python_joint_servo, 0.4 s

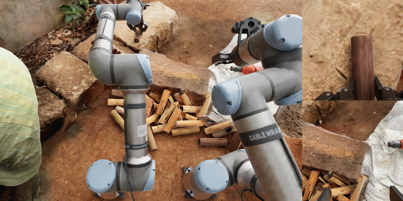R joints -71 -53 -112 -77 80 16, 377 -273 440, 50 -1 -87, 0 -100 1, 88. L joints -87 -144 -39 -76 88 12, 888 103 165, 18 -4 -98, -18 -98 1, 33. Camera -96 20 964, 50 0 -86, 0 -100 0
right.servo_j([-1.244, -0.927, -1.948, -1.342, 1.404, 0.275])
right.gripper.move(0.088)
left.servo_j([-1.523, -2.513, -0.686, -1.333, 1.529, 0.212])
left.gripper.move(0.033)

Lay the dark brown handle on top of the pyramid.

left.servo_j([-1.521, -2.503, -0.661, -1.367, 1.529, 0.210])
left.gripper.move(0.000)
